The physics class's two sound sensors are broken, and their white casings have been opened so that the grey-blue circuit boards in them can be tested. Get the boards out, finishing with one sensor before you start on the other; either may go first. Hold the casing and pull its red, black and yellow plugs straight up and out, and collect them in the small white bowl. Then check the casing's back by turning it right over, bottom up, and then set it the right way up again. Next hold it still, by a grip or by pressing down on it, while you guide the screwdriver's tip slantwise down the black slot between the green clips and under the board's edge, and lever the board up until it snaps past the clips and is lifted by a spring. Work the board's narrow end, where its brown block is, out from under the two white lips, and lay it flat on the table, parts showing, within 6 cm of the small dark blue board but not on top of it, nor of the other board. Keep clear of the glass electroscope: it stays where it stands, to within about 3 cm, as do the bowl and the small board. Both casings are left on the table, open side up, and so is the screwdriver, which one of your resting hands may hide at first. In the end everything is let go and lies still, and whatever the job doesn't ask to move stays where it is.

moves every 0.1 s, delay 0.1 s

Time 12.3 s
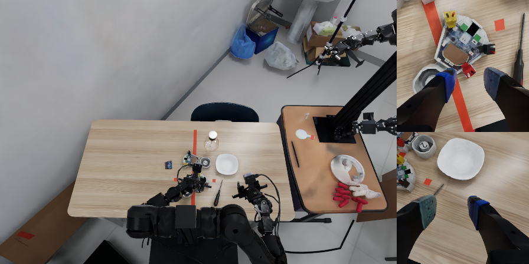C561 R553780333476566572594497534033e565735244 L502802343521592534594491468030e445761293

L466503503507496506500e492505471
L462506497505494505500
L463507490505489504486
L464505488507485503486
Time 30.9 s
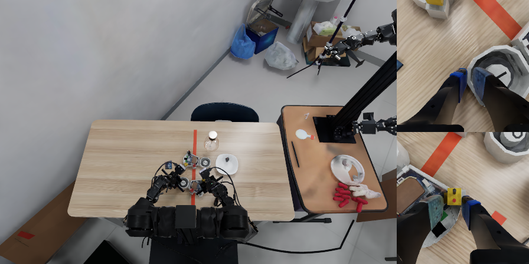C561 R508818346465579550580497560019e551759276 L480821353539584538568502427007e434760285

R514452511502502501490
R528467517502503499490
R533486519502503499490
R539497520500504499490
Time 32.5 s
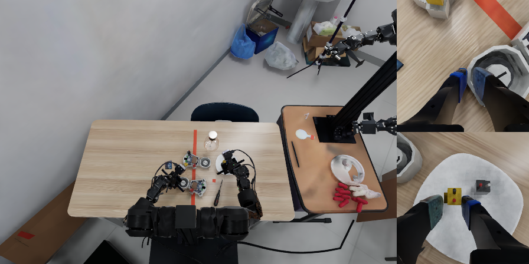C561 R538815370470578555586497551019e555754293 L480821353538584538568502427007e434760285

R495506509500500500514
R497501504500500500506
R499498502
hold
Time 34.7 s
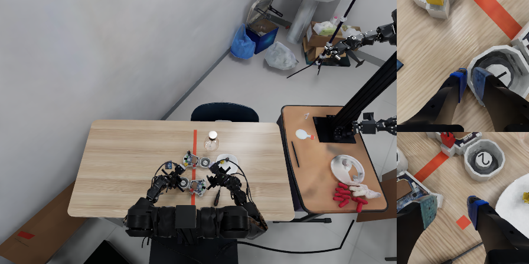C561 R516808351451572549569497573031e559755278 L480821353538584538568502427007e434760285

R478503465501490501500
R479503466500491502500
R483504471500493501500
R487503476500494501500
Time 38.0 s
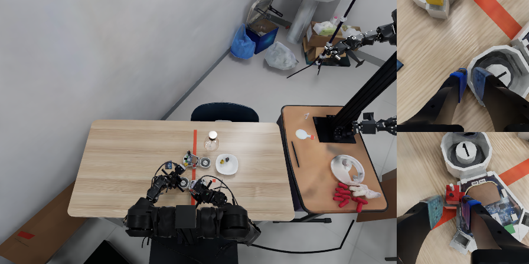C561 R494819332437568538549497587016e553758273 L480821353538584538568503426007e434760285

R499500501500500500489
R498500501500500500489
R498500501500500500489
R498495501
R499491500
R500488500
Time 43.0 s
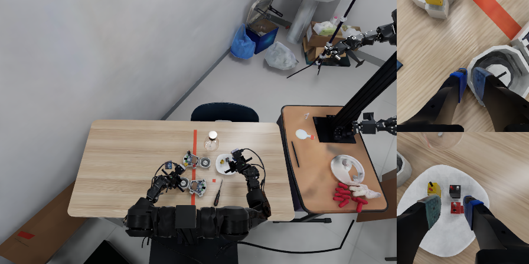C561 R546808373464568564586497551023e562750292 L480821353539584538568502426007e434760285

R503501498
R503502498
R503501499
R502501499
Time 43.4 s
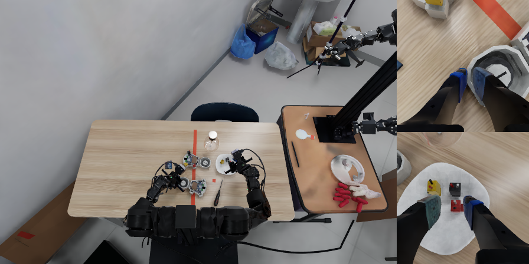C561 R546808373464568564586497551023e562750291 L480821353539584538568502426007e434760285

hold
hold
hold
R497499493501504500521 L500493500503501499494
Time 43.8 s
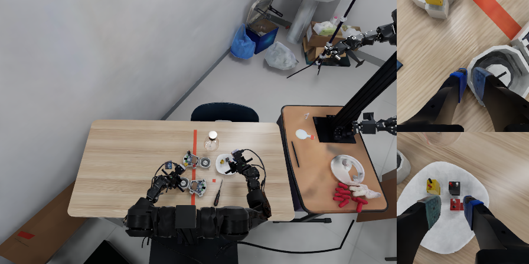C561 R547808372465568564586497551023e563750290 L480821353539584538568502426007e434760285

R494499486502507501521 L500487500506502498494
R487500472503509501512 L501475502512502495494
R485501464503512501500 L504464507517502493494
R485502466502510502500 L504466506515502494494
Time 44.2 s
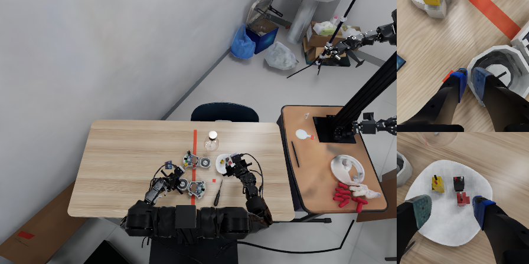C561 R545807367474565572592494539043e563751282 L479817351541580543565508425007e431759282

R485502466503511502500 L503467507515502495494
R485499466504513501500 L504464509517502494494
R481500468503510502500 L505466510516502494494
R482501468503511503500 L505468511516502495494
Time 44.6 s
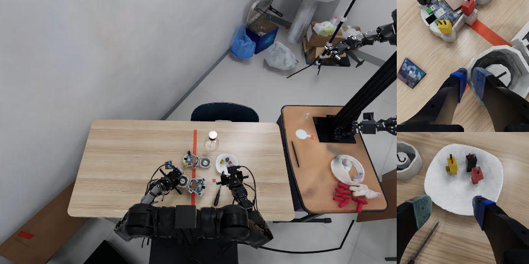C561 R540807355486561578597492523043e561753268 L480806353546569556564518425007e427758277

R484499467504513502500 L506466514517502495494
R483500468503511502500 L506467514516502495494
R483500467503511503500 L507467516516502495494
R481500465504513503500 L508466519518502496494
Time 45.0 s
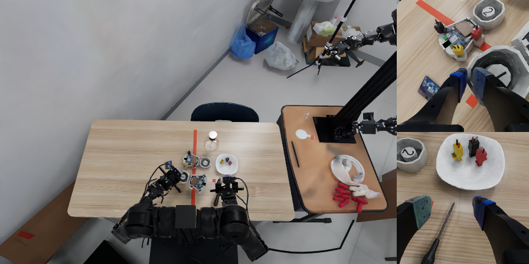C561 R536806344500555583600492505043e555753257 L481797356550556566563529428007e425756275

R482501468502511503500 L508468518516501496494
R481503467502511503500e463497470 L509467516516501496494
R483500466504513502500e455494468 L510461517519502496494
R485504468502513503500 L510464515517502495494
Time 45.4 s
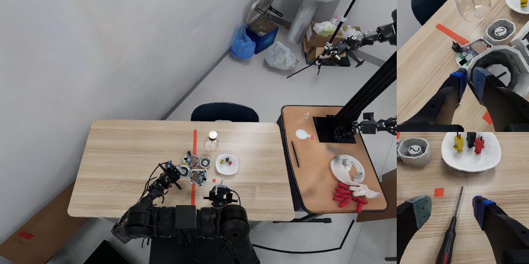C561 R529805333513549586599493489043e545752248 L482789361550543575562542434007e425756275

R492514478500509502500 L510460513519502495494
R494520488500505501500 L510454513522502496494
R496515494 L511448510524502495494
R498505500 L510447507524503495494
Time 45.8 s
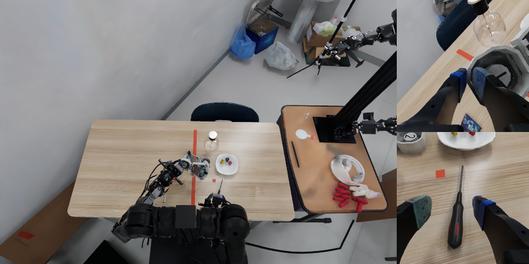C561 R526810325522549584597495478043e535751243 L483777365552524582562556445007e425756276

R499498504 L508462503516502496494
R498498503 L505463502516501497494
R498498503 L505455502520502497494
R499499503 L505462501516502496494
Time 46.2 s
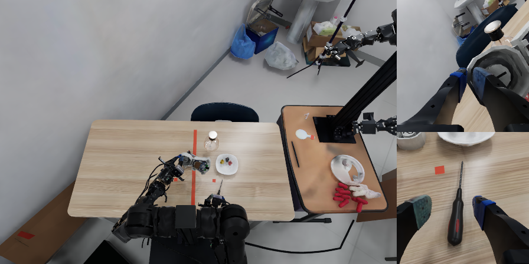C561 R525811325522549584597495478043e534752243 L485765365553505584562565457007e425756276

L504461501516501497494
L503454501520501497494
L504458501517502497494
L502459501517502497494
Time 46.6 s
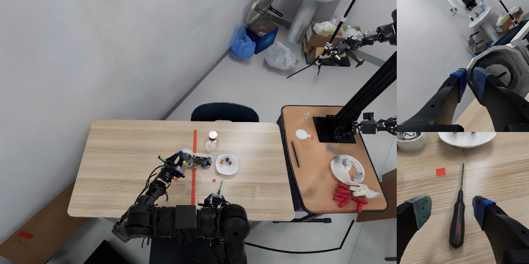C561 R525810325522549585597496478043e534752243 L486754365554489583562572469007e425757276

L500452500520501497494e504503505
L500456500517500497494e505503504
L500455498517500496494
L501451496520501497494
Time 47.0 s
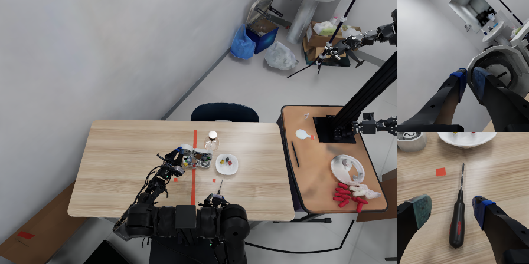C561 R525811325522549584597496478043e534752243 L486743365554474580563576482007e426757278

L500456497518501497494
L499456496518501497494
L499452494521500497494
L499456494518500497494
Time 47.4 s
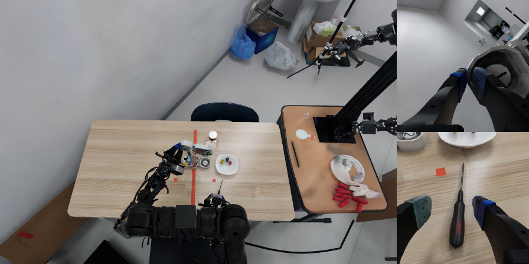C561 R525811325522549584597496478043e534752243 L486731364554459573563577497007e427757280

L499457492518500497494
L498453490521500497494
L498458491518501497494
L497458489518500497494
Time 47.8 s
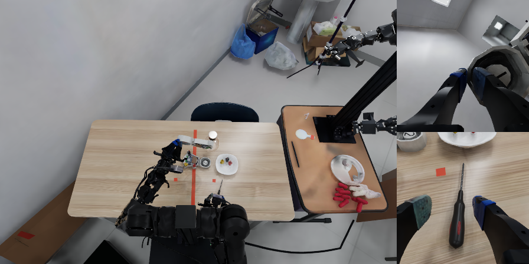C561 R525811325522549584597496478043e534752243 L485719362553444564564576513007e427757283

L497454485521500498494
L497460486518500497494
L497461484518500497494
L497458481520500498494
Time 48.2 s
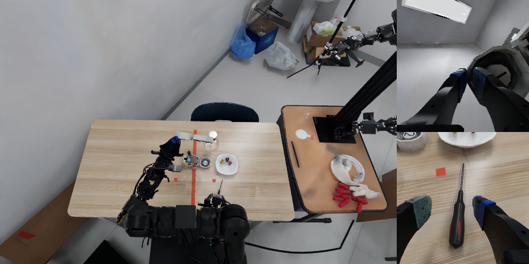C561 R525811325522549584597496478043e534752243 L484708359551433553564571528007e428757287

L497463482518500498494
L496464480518500497494
L496462476520500497494e510503510
L496466478518500497494e511503509
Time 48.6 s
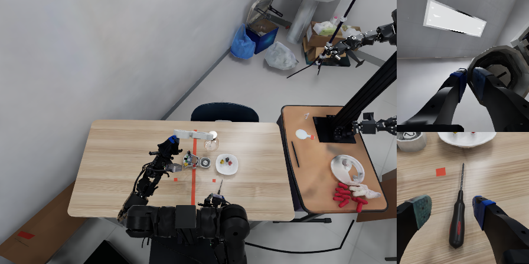C561 R525811325522549584597496478043e534752243 L484698354550423539564564543007e429757290

L495467477518500497494
L495465472521500497494
L495470476517500497494
L495472474517500497494e513503509
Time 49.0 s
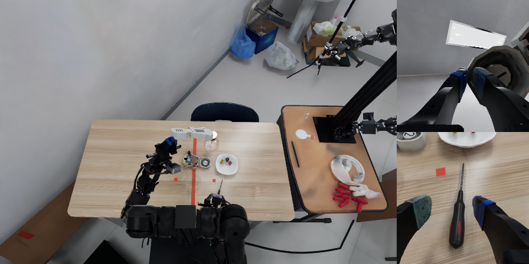C561 R525811325522549584597496478043e534752243 L482688347548416524565552556007e432758293

L495470469521499498494e516503511
L495475475517500497494
L495476475517500496494
L496477471518500497494
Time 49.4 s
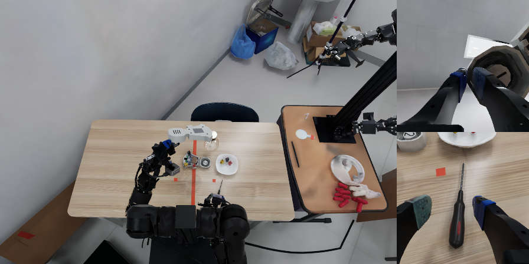C561 R525811325522549584597496478043e534752243 L481681340547412508564540565007e436758296

L496479474516500497494e515501510
L496482476515500498494e517502509
L495483478513500497494
L495484478512500497494
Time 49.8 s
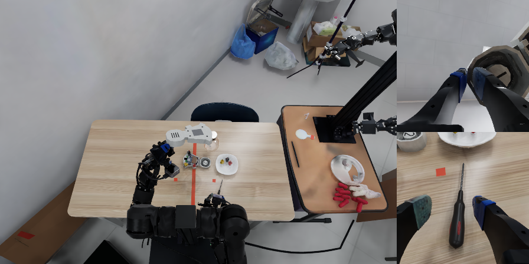C561 R525811325522549584597496478043e534752243 L480676333545411494564528572007e440758299

L497487480512500498494
L497489482510500499494e513500508
L497491486508500499494e514500506
L496491487507500497494
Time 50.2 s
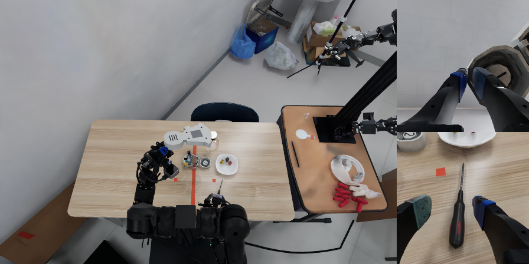C561 R525811325522549584597496478043e534752243 L480673328545412485564520575007e442758301

L497491487507500498494
L497491485508500498494
L497491485509501499494
L498493487507501499494
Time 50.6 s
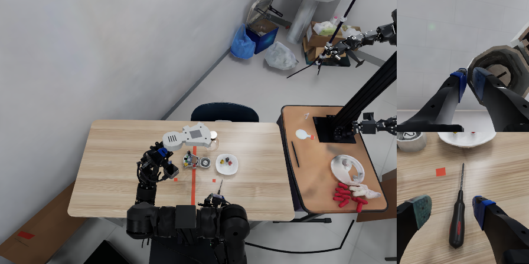C561 R525811325522549584597496478043e534752243 L479671326544412481563515576007e444758302

L497494491505501499494
L497496493503501499494
L497496493503501499494e505500502
L497496493503501499494
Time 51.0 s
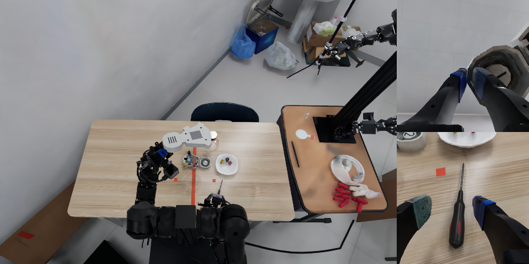C561 R525811325522549584597496478043e534752243 L479670325544413479563514576007e444757303

L497496493503500498494
L499497495
L499498497
L499499498
